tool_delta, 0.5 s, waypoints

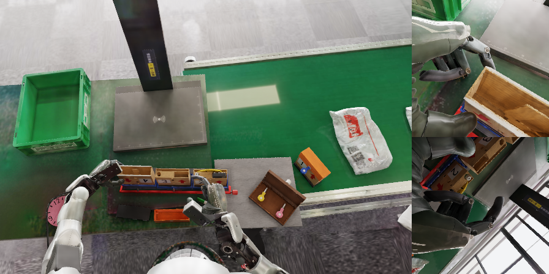R -53 1004 275, -81 46 36, 13 -46 88, 63, tips 23 103 124, 22 177 123, 2 108 56, -15 114 66, -36 110 60. L -362 1191 402, 71 70 -3, 0 -4 -100, 39, tips 21 -109 125, 23 -159 127, 2 -109 60, -15 -115 69, -37 -114 64. Camera 1300, -1 90 43, 100 1 0

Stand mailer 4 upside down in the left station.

R500500500500500500504t500501500i500500500 L496506503504500504461t500500500i500500500m500500500
